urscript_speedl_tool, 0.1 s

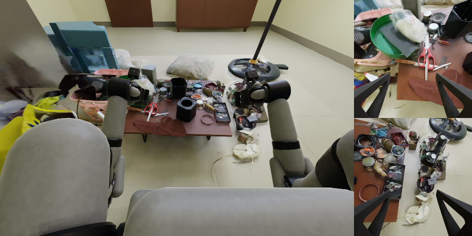R 337 399 528, 11 66 74, 98 -18 1, 89. L -197 395 533, -8 66 74, 99 17 -4, 89. Base. Camera 579, 0 72 70, 100 -1 0

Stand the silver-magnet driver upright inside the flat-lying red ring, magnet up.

speedl(in_tool([0.000, 0.000, 0.000, 0.00, 0.00, 0.00]), a=5) # right
rq_move(3) # right
speedl(in_tool([0.000, 0.000, 0.000, 0.00, 0.00, 0.00]), a=5) # left
rq_move(3) # left
set_base([0.050, 0.001, -0.01])
